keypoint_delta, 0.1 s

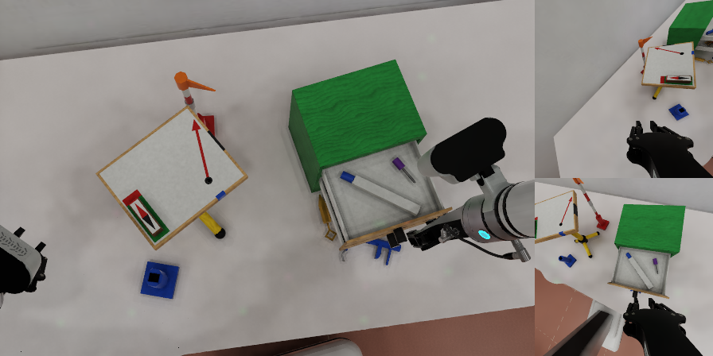R 223 763 129, -20 98 7, 86 14 49, 28. L -312 704 102, -4 85 52, 76 36 -54, 25. Camera 935, 0 97 26, 100 0 0

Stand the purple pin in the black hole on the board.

R488499533513506490519501499 L500500500
